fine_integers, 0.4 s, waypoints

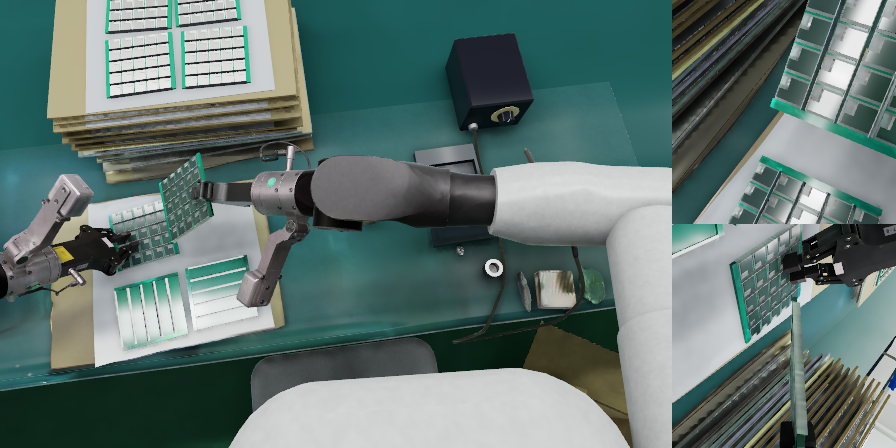R 413 182 136, 33 76 -56, -8 62 78, 5. L 394 334 25, 39 -49 -78, -80 -60 -2, 16. Camera 119 23 815, 31 -4 -95, -14 -99 0
41285,18170,13562,1087,25134,12431,516,39353,33400,2460,24342,-12180,8692,1649

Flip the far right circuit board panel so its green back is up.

41379,18084,13578,-8357,21574,8653,0,39308,33395,2607,24407,-12127,8447,1806
